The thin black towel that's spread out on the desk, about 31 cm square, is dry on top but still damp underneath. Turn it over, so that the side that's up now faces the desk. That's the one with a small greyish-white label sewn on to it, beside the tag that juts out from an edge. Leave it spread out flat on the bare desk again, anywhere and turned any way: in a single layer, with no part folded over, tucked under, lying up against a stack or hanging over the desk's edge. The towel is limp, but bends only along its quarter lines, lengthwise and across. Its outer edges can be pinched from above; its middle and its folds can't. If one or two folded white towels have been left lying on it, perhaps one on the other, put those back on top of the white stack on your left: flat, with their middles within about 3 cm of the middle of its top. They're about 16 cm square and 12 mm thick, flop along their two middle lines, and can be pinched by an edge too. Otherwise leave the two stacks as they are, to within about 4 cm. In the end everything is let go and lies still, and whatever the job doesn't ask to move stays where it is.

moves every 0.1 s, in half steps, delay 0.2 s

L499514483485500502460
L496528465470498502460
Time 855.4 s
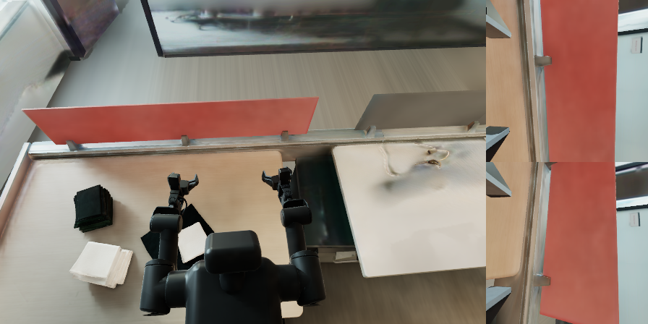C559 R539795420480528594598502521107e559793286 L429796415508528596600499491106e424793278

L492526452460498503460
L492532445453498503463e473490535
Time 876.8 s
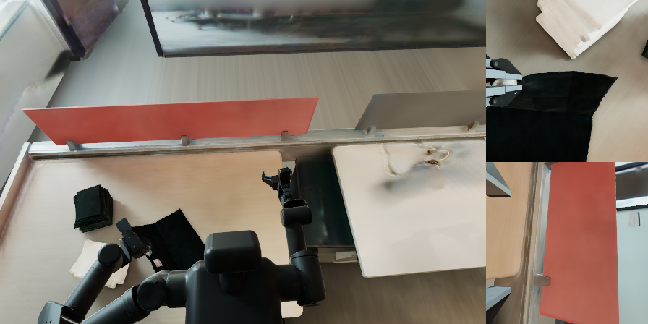C559 R539795420480528594598502521107e559793286 L389813322491599508576501565009e370737240

L481400523
L485414516e488462507
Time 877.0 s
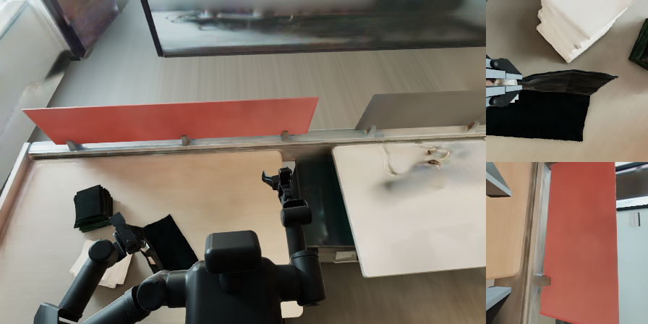C559 R539795420480528594598502521107e559793286 L387801323491599508576502565009e370736240

L487422513e490456505
L491428504
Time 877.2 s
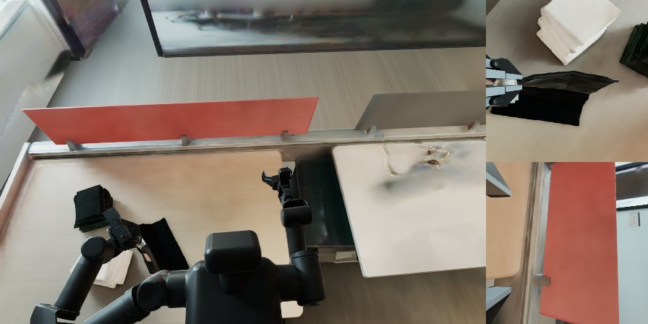C559 R539795420480528594598502521107e559793286 L386792325491599509576501565009e369734241

L492430502
L495444504
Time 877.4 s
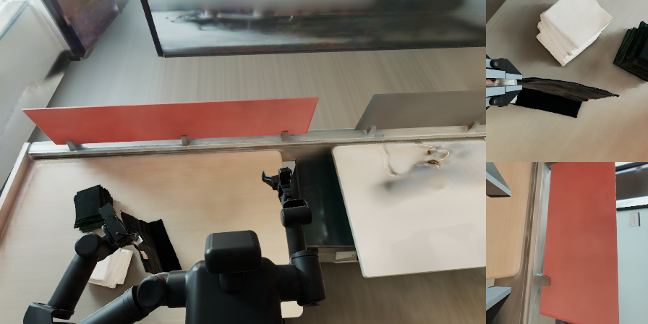C559 R539795420480528594598502521107e559793286 L385785325491599509576501565009e369730241

L494460501
L497480501
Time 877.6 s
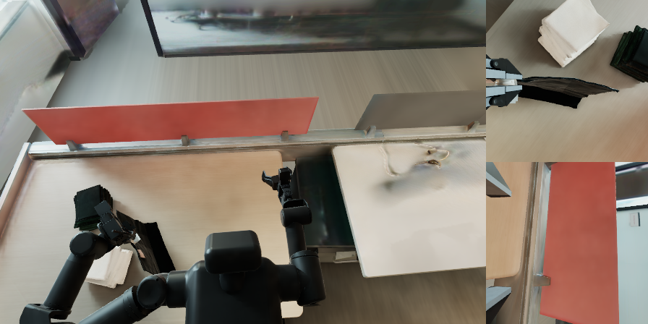C559 R539795420480528594598502521107e559793286 L384778325491599510576500565009e368727241

L497492501
hold
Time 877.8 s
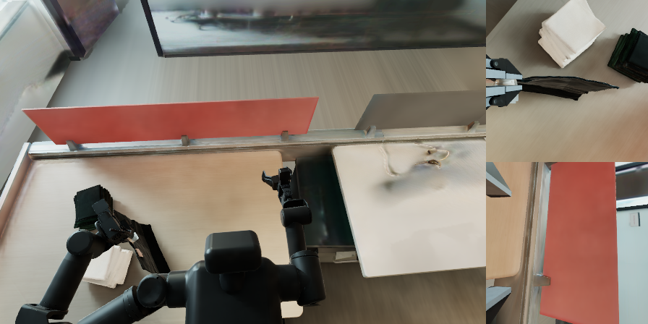C559 R539795420480528594598502521107e559793286 L384775325491599510576501565009e368725241

hold
hold
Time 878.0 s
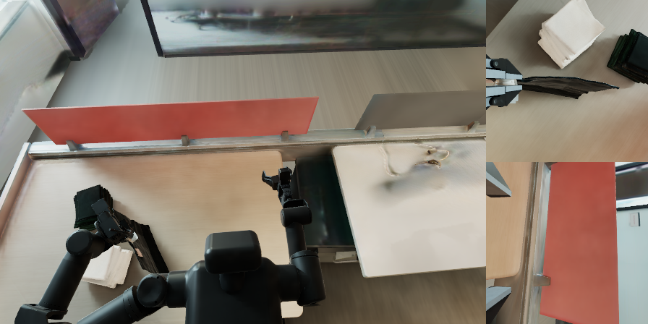C559 R539795420480528594598502521107e559793286 L384775325490599510576501565009e368724241

L515498514
L529500525
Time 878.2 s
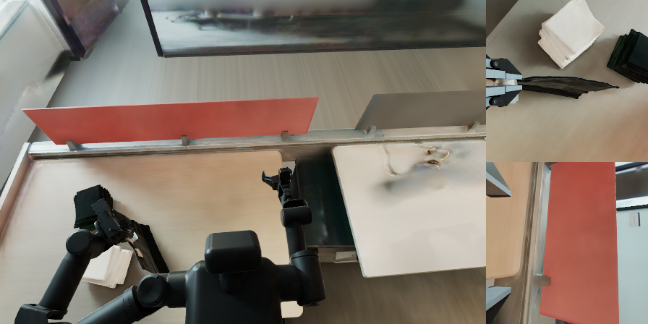C559 R539795420480528594598502521107e559793286 L384775325490599510576501565009e368724241

L537500531501502498491
L539500532e485474538
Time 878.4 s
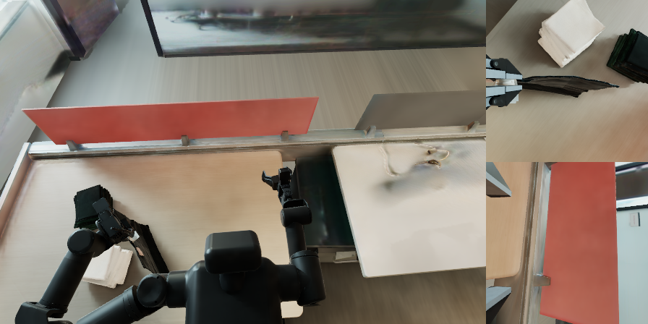C559 R539795420480528594598502521107e559793286 L385775326490599510576501565009e368724242

L541500533e486472541
L539502532501502498491
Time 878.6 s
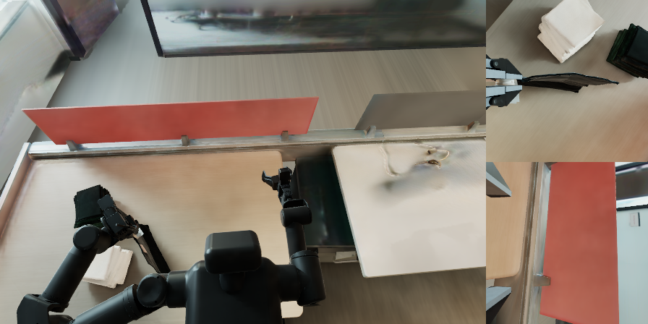C559 R539795420480528594598502521107e559793286 L388774329491599510576501565009e366724245

L541502533
L541500533
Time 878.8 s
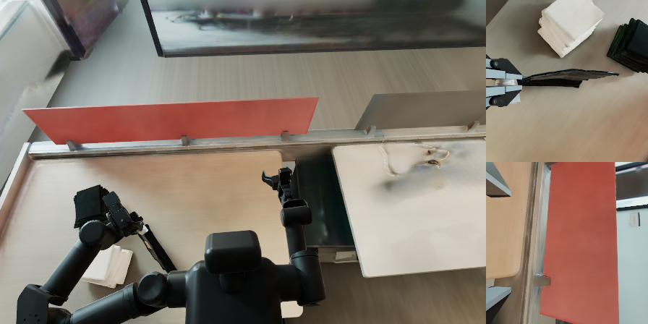C559 R539795420480528594598502521107e559793286 L393774334491599511576500565009e364720251

L542500531
L541500533501500498491
